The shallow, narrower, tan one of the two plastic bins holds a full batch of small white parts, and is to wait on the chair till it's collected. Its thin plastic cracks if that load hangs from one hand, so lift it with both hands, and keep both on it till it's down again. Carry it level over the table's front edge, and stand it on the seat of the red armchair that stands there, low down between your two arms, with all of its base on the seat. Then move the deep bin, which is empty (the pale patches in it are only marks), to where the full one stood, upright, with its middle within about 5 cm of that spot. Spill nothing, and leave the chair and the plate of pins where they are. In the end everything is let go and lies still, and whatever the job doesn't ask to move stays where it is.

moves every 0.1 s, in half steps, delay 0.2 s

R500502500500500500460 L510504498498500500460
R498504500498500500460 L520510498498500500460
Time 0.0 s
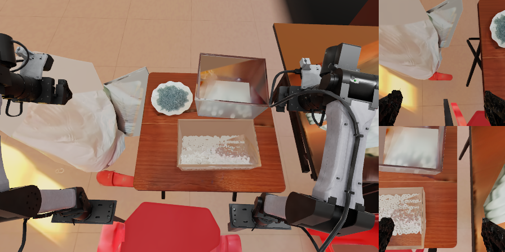C561 R577640346500588547600502498094 L402637349503587549600500495094

R496512499496500501460 L544520494494498499461
R493520497496500501479 L561526490491498498480
R491530496492498501490 L571524488493496497490
R487534494490498502500 L569522487493492497500
R487532494490498502500 L567522487493488497500
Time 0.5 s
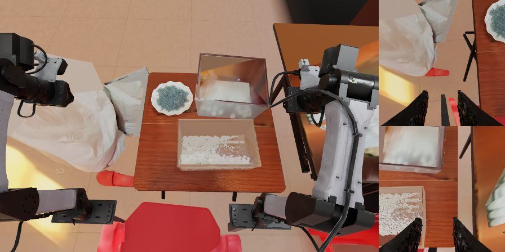C561 R576642345499589545600502498035 L410642348505590543600498491036

R485534495488498502500 L567522487491486498500
R486536492484498503500 L567524489489486498500
R487540494482498501500 L566530492485486499500
R486546492478500502500 L566538492481486497500
R486550488476500503500 L567540489477486498500
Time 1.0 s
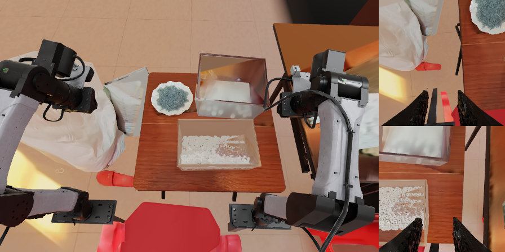C561 R574648345496592539600504500035 L427647345507593537599496490035

R487548486474500503500 L566540485477488498500
R489548484472500503500 L568538483477488498500
R488548482470498502500 L568534481477488498500
R485552476468498502500 L570532481477490498500
R485552472468498502500 L572528482477490498500
